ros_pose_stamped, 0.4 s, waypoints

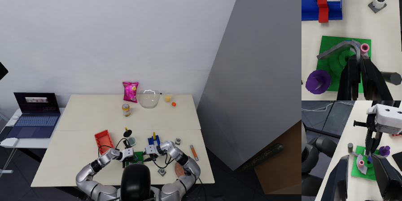R 215 -18 196, -21 80 -56, 96 27 4, 31. L 241 53 92, 3 -71 -70, -99 -12 8, 5. Camera -107 -39 1089, 65 -2 -76, -2 -100 2
right_pose: {position: {x: 0.2148, y: -0.0184, z: 0.1959}, orientation: {x: -0.526, y: -0.709, z: -0.296, w: 0.364}}
right_gripper: {position: 0.0309}
left_pose: {position: {x: 0.2414, y: 0.0532, z: 0.0918}, orientation: {x: 0.700, y: -0.602, z: 0.262, w: 0.282}}
left_gripper: {position: 0.0048}

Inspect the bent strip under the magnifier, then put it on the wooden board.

right_pose: {position: {x: 0.2301, y: -0.0355, z: 0.2055}, orientation: {x: -0.501, y: -0.647, z: -0.441, w: 0.370}}
right_gripper: {position: 0.0255}
left_pose: {position: {x: 0.2423, y: 0.0383, z: 0.1273}, orientation: {x: 0.688, y: -0.512, z: 0.319, w: 0.404}}
left_gripper: {position: 0.0000}
